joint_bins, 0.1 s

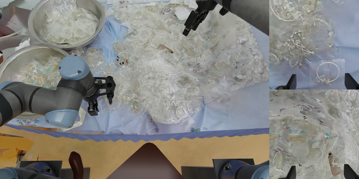R joints -70 -113 -84 -83 110 152, 576 -221 184, -27 26 -93, -67 64 38, 81. L joints -103 -88 -140 -41 90 72, 316 176 43, 2 -1 -100, -100 -9 -2, 82. Camera 65 17 766, 39 -1 -92, -1 -100 1

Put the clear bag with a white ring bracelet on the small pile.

128 128 128 128 128 128 238 128 128 128 129 128 128 239
